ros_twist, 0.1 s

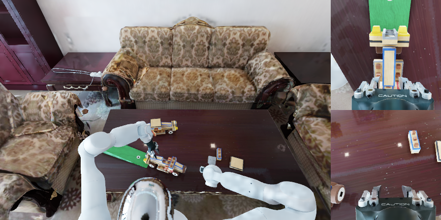R 450 -296 140, 49 -10 -87, -22 -98 -1, 49. L 550 50 144, -11 -31 -95, 95 -32 0, 43. Camera -81 -59 1262, 70 4 -71, 3 -100 -3

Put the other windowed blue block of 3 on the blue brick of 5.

right_twist: {linear: {x: 0.163, y: -0.199, z: -0.076}, angular: {x: 0.00, y: 0.02, z: 0.09}}
right_gripper: {position: 0.050}
left_twist: {linear: {x: 0.000, y: 0.000, z: 0.000}, angular: {x: 0.00, y: 0.00, z: 0.00}}
left_gripper: {position: 0.043}
